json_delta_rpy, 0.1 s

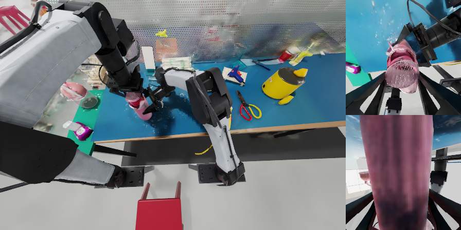R 319 142 100, -47 84 -27, -87 -49 -1, 86. L 312 149 205, 0 -2 -100, -8 -100 2, 62. Camera 52 -4 554, 42 -3 -91, -4 -100 1

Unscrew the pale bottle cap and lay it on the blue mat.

{"right": {"grip": 0.46}, "left": {"position": {"x": 0.1, "y": -0.1, "z": 3.6}, "rotation": {"roll": 0.0, "pitch": 0.0, "yaw": -0.2}, "grip": 0.53}}
